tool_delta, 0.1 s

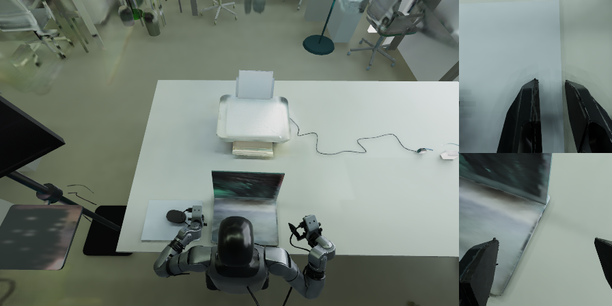R 297 1016 251, -34 59 74, 92 5 38, 80. L -169 1193 326, 0 77 64, 100 2 -2, 21. Camera 1204, -1 86 51, 100 1 0

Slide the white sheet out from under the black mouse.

L489507501497496500479
